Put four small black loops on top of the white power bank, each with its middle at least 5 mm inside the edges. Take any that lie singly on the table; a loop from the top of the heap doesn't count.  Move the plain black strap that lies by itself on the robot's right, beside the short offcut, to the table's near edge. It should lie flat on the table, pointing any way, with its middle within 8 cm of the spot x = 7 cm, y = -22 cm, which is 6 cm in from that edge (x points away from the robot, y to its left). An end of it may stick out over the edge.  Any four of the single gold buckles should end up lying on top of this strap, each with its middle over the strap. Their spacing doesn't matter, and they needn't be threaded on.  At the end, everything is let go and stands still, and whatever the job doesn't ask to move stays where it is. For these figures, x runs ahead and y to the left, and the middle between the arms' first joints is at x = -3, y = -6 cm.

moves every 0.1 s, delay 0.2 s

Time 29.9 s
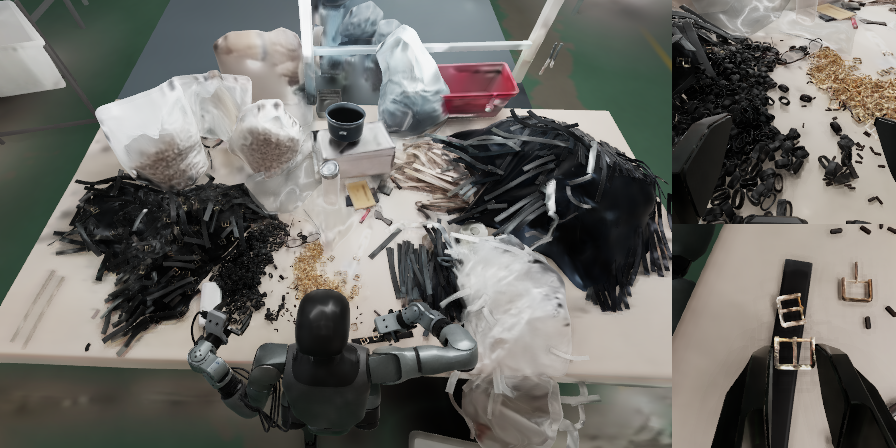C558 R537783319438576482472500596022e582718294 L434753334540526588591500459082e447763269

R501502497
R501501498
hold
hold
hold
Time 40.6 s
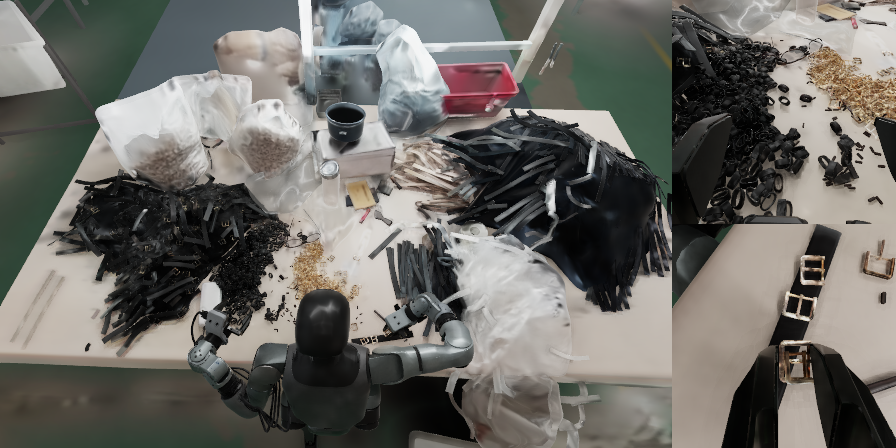C558 R545783320443576470452499588017e581723297 L434753334540526588591500459082e447763269

R502503495
R502502495
R501502496
R501502497
R501501497
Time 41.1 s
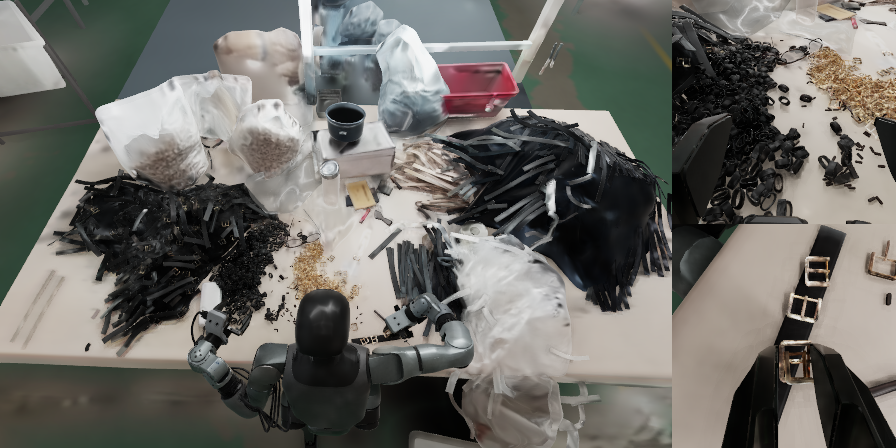C558 R545783319443576469453500588017e581723297 L434753334540526588591500459082e447763269

R500501498
hold
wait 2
R497504499
R495508498
R495508498
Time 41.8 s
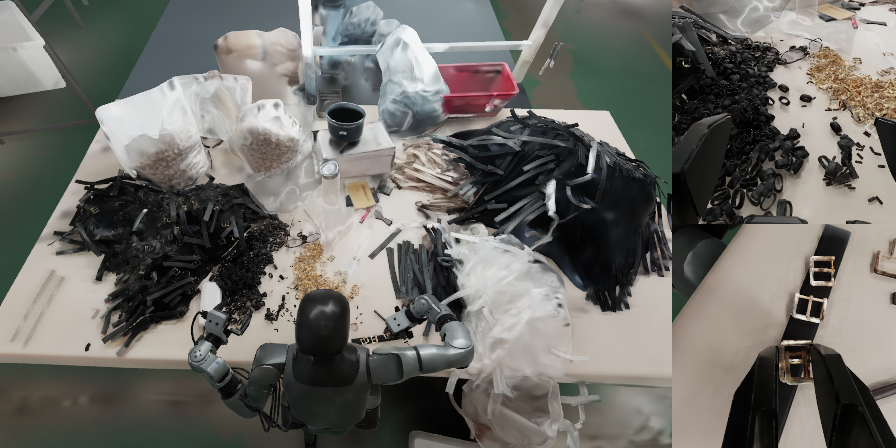C558 R545783319443576469453501588017e581723297 L434753334540526588591500459082e447763269

R498508499
R499509500
R500508500
R501507500
R501506500
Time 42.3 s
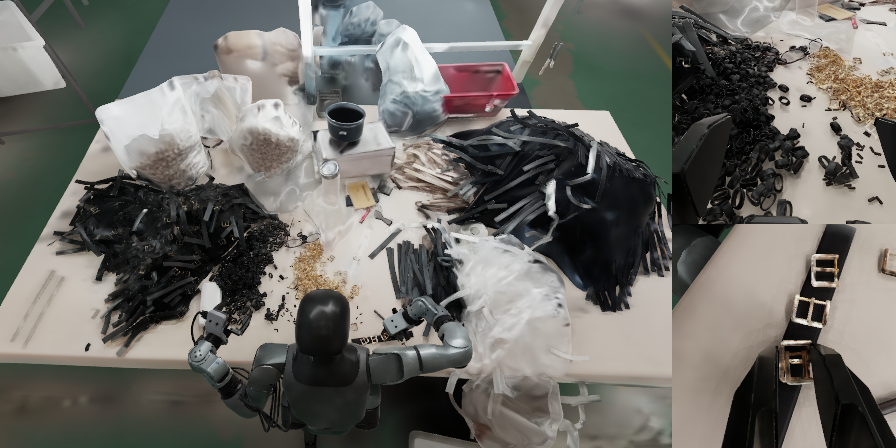C558 R544787318443576468453501588017e581725297 L434753334540526588591500459082e447763269

R500505500501499500520
R500503500501499500520
R500495499500500500513
R499489499
R498483500
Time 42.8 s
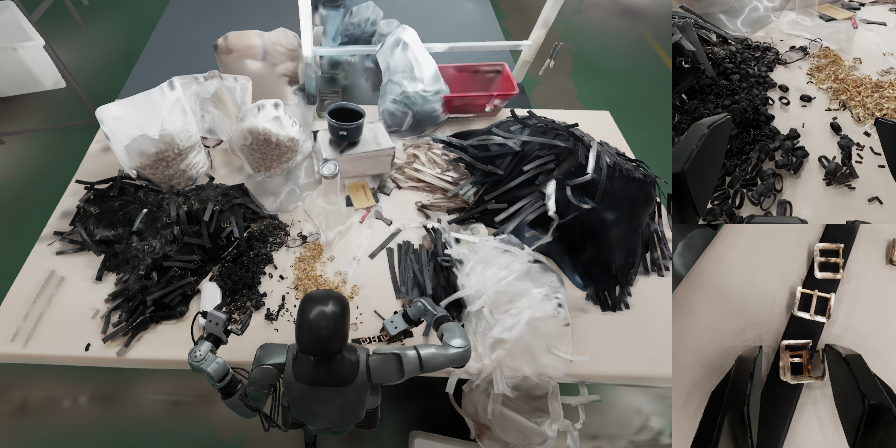C558 R545788318444577469452501588035e581726297 L434753334540526588591500459082e447763269

R497481502
R498485503
R498491503
R498496502
R499497503
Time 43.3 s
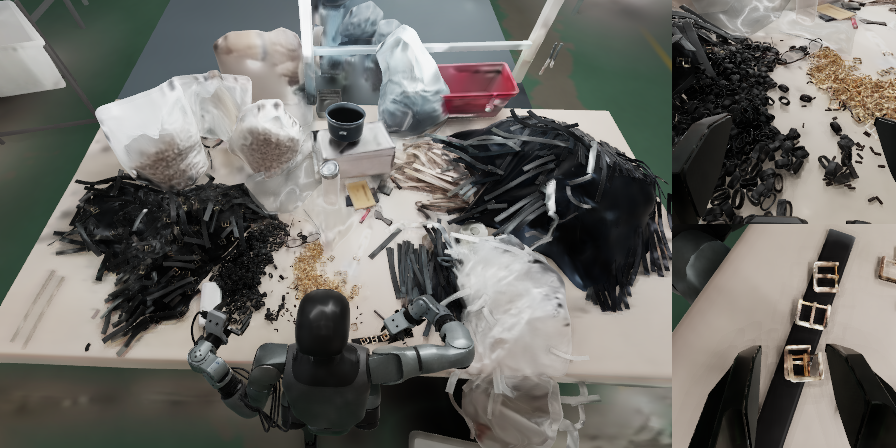C558 R544783318444576468452502588035e581722296 L434753334540526588591500459082e447763269

R499497503
R499498503
R500498502
hold
hold
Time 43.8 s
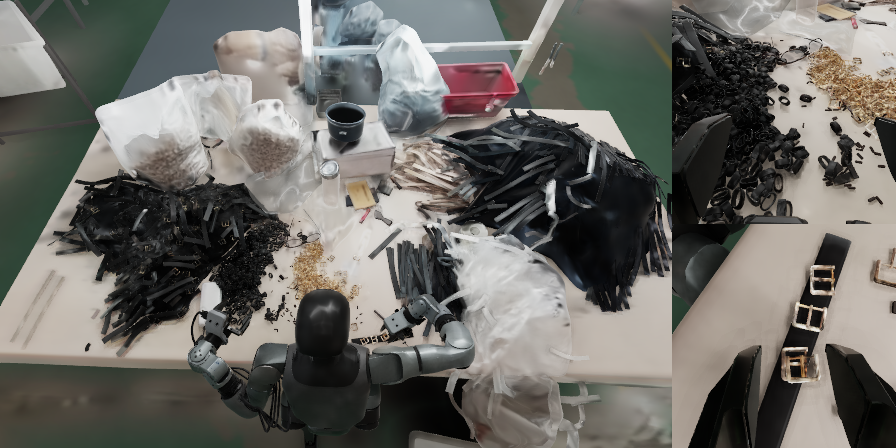C558 R544782318443576468453501588035e581722296 L434753334540526588591500459082e447763269

hold
hold
R497501503500501501500e500502502
R491502513500505503500e498506506
R482504526499512506500e496511513
R474506538498518508500e492516521
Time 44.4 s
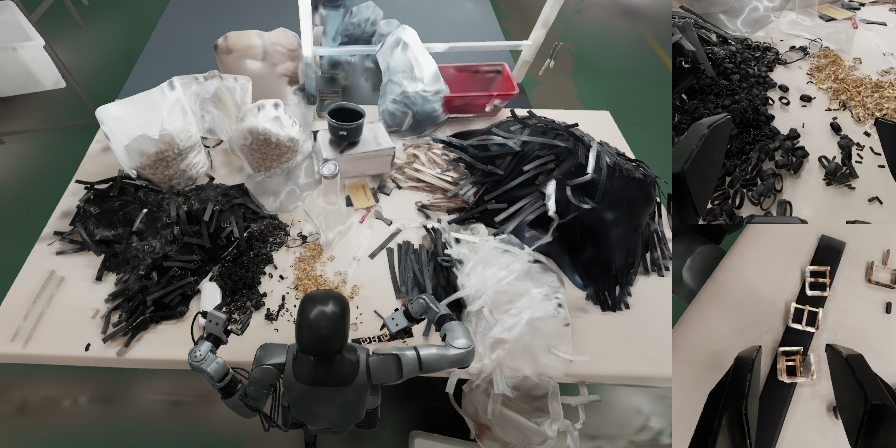C558 R543782320442576470454499589035e581723299 L434753334540526588591500459082e447763269

R468507548496521509500e488517528
R464509554494523507500e482516534
R461509557492523505500e476513539
R461509557491523501500e470508541
R462509555492521498500e465502541
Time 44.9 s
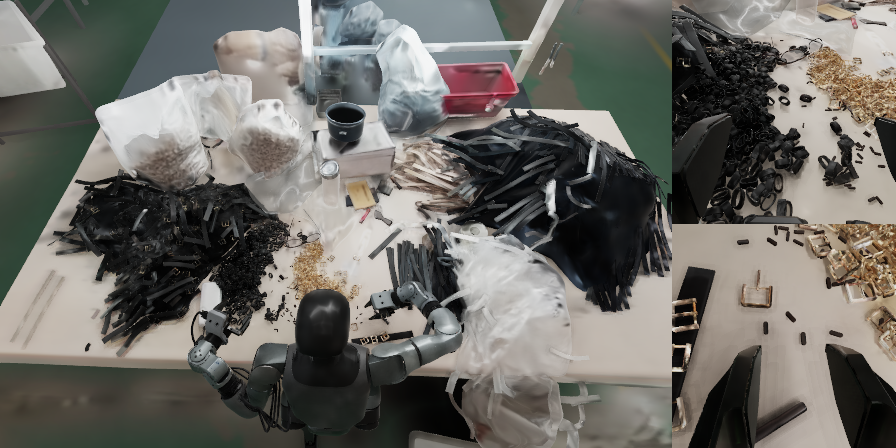C558 R527783342426566486480498598035e574728310 L434753334540526588591500459082e447763269

R465507552494519494500e462496538
R469504547496516491500e460491534
R476501543498515489500e462488527
R480498536500512489500e465487521
R486497529502509490500e472489514
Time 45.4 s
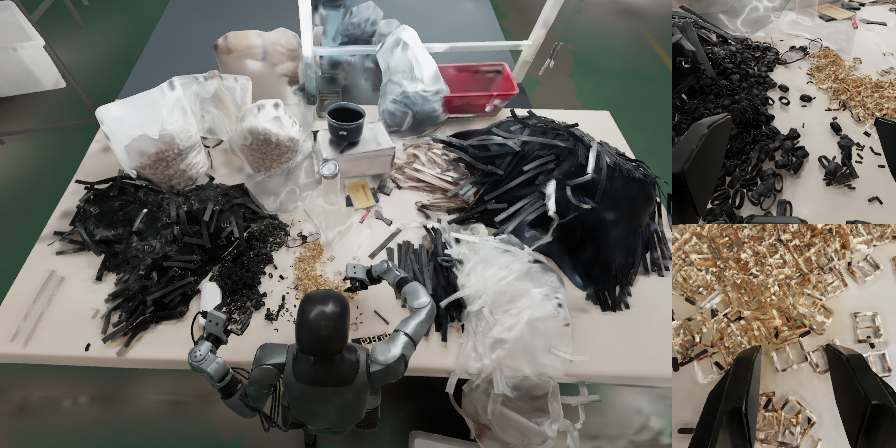C558 R510783365429570500504504600035e560728326 L434753334540526588591500459082e447763269

R494498519502506492500e482492508
R500500511501504495500e492496504
R501499505501502498500
R500498504
R499498503
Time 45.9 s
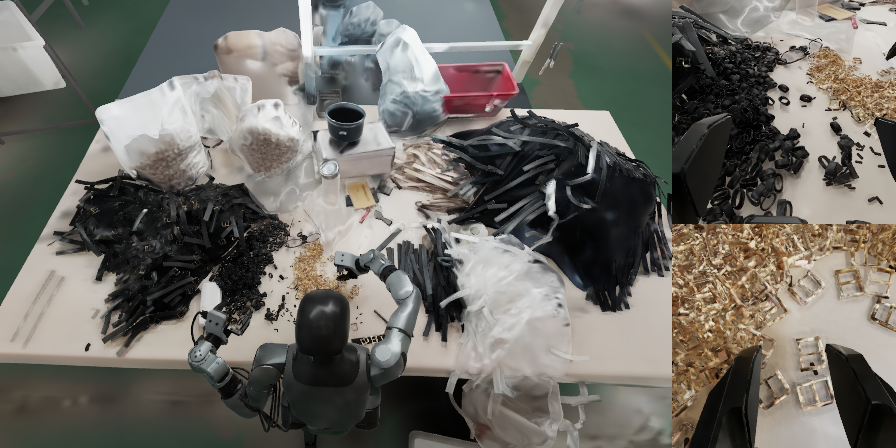C558 R507783372436576506513503599035e552724331 L434753334540526588591500459082e447763269

R499498503
R499498503
R499499502
hold
hold
hold
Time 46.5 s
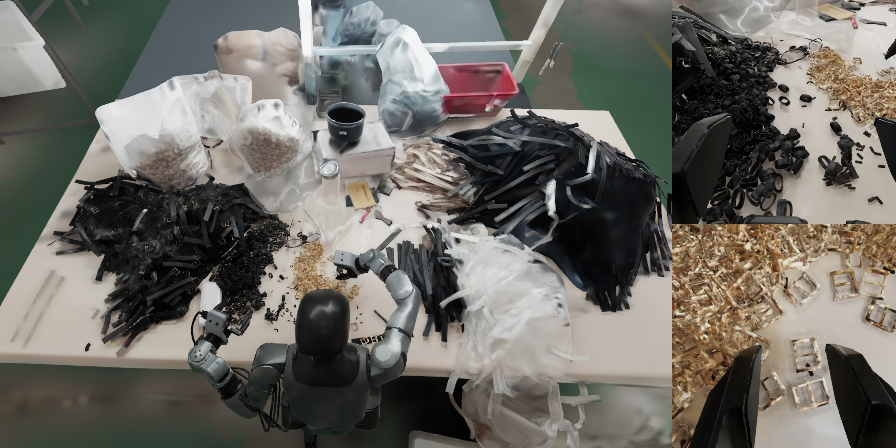C558 R506783373436576507513502599035e551725331 L434753334540526588591500459082e447763269

hold
R502503502500497496496
R503505505500494493500
R504507506500492492500
R506507508500492491500
R506510505500494494500
R506514503500498496500
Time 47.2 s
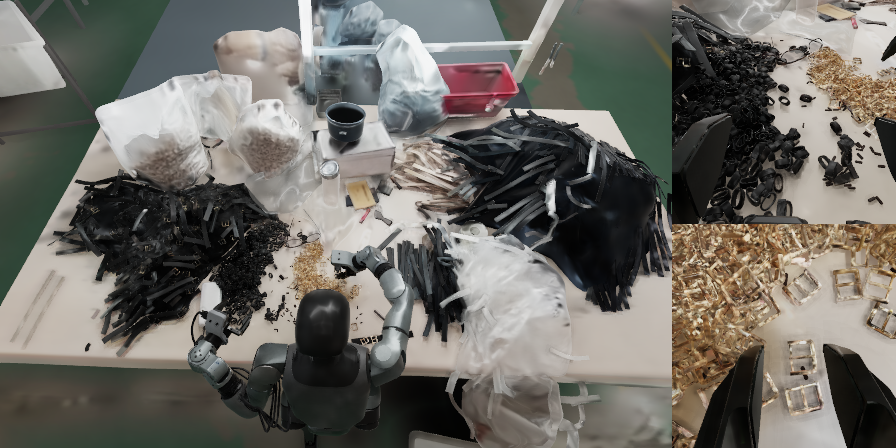C558 R506785374441581501505502600032e546726332 L434753334540526588591500459082e447763269

R508510502
R505510501
R503511500
R505511501
R505508501
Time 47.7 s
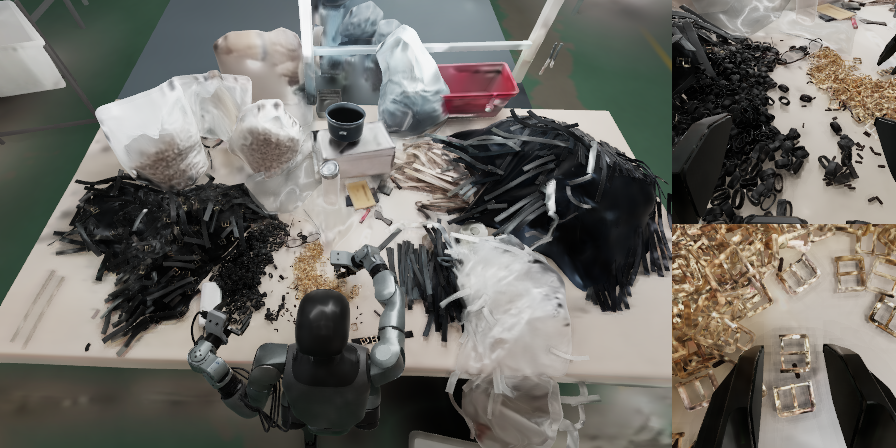C558 R506789375443582500503502600032e541731333 L434753334540526588591500459082e447763269

R505508500
R504508499
R504508498
R505508497498500499479
R505508496498500499479
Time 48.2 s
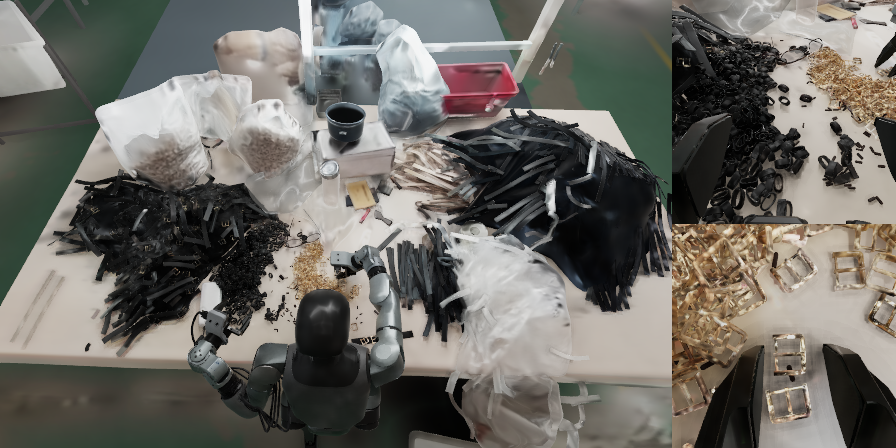C558 R506790376443582501502500600032e538734332 L434753334540526588591500459082e447763269

R505508494497500498488
R504508494497500498494
R504502494497500498494
R504495494498500498494
R503490495498500499504e522479505
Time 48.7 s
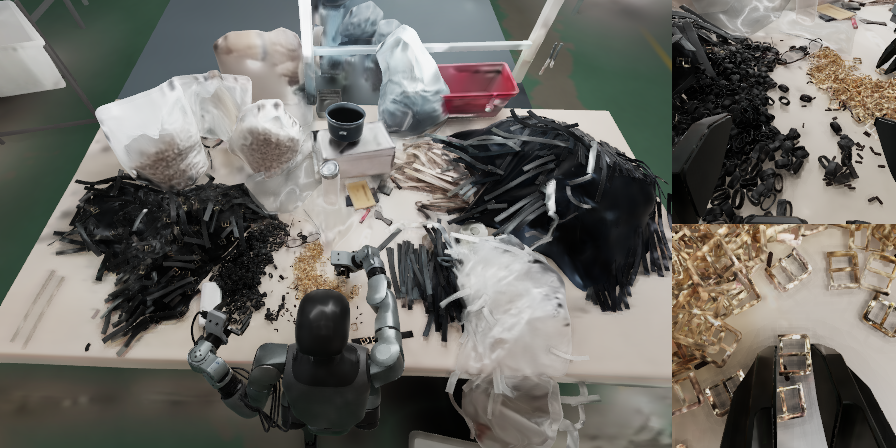C558 R507790376442582502503500600017e538734332 L434753334540526588591500459082e447763269

R498485496
R493482499
R496484502
R497490503
R497494503
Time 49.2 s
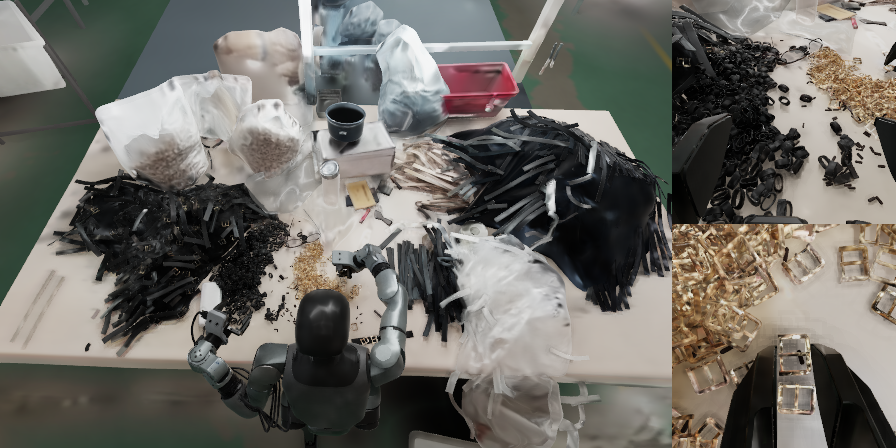C558 R508786374445583499502503600017e543728333 L434753334540526588591500459082e447763269

R498494505
R497494504
R497494505
R497495503
R498496503
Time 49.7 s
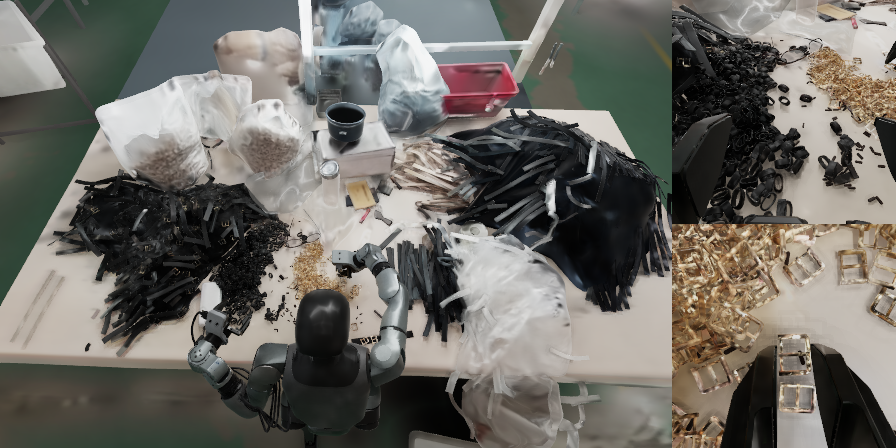C558 R508785374444583499502503600017e544727333 L434753334540526588591500459082e447763269

R499497501
hold
hold
hold
hold
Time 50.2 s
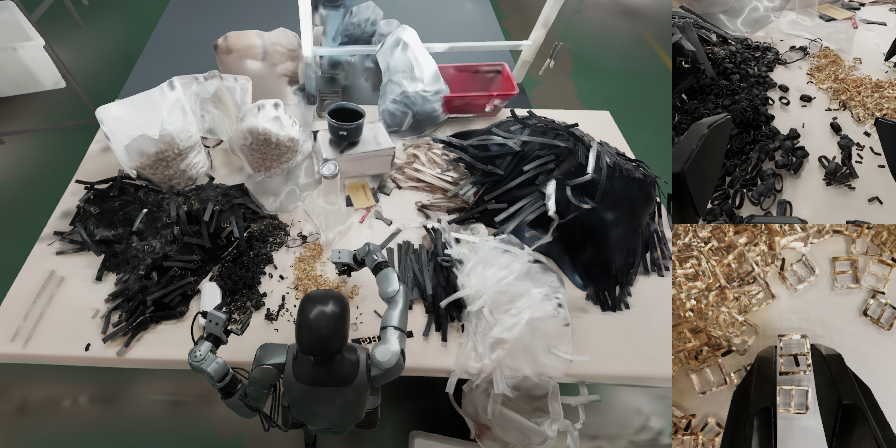C558 R508785375444583500502502600017e544726333 L434753334540526588591500459082e447763269

R503500500501499499500e501499500
R512500499502497499500e507498499
R525500496503494497500e516495497
R539500491504491496500e526493494
R550502481503487494500e533491490
R556503470502484494500e538489486
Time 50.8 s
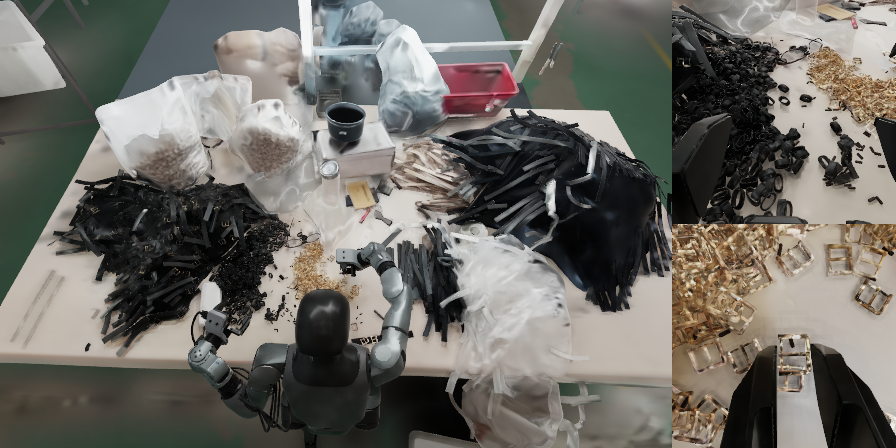C558 R515783375445583501499498600017e550724331 L434753334540526588591500459082e447763269

R558504458500481495500e539488481
R558503445498480497500e540487475
R554501434495480499500e538486470
R547497426493481502500e535485466
R535496421491481505500e529487466
